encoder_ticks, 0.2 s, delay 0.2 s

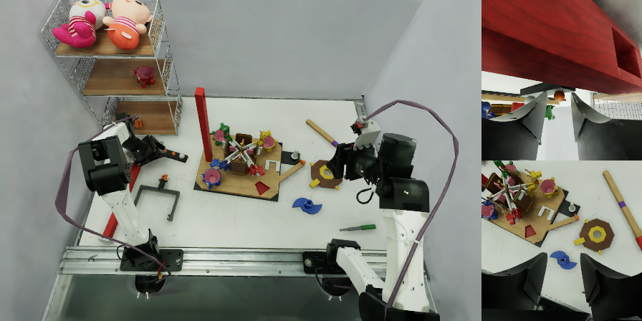R joints -5 52 72 -58 -22 -10, 230 -267 299, 77 30 -56, 32 -95 -7, 48. L joints 16 121 83 -48 21 -104, 421 336 26, 18 -33 -93, 87 49 -1, 35. Camera -160 31 953, 51 -2 -86, 1 -100 3
1989,2639,2872,1384,1801,1934,48,2234,3420,2992,1503,2290,870,35

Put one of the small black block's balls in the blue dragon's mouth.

1989,2639,2872,1384,1801,1934,48,2234,3420,2992,1504,2287,868,31
